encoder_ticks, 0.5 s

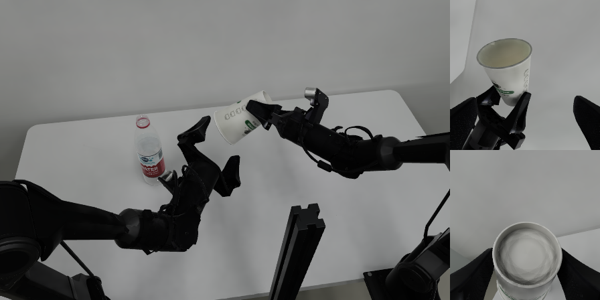R joints 32 86 -34 -14 -46 54, 337 -51 272, 74 67 -4, 45 -54 -71, 64. L joints -70 78 -26 -51 -59 -92, 253 49 274, 89 -46 -4, 29 49 82, 99. Camera -235 102 834, 64 -9 -77, -13 -99 0
2415,3032,1660,1888,1523,2666,64,1248,2940,1750,1467,1374,1005,99

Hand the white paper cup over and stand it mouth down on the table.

2343,3030,1666,1945,1632,2490,62,1247,2935,1758,1460,1381,1014,100
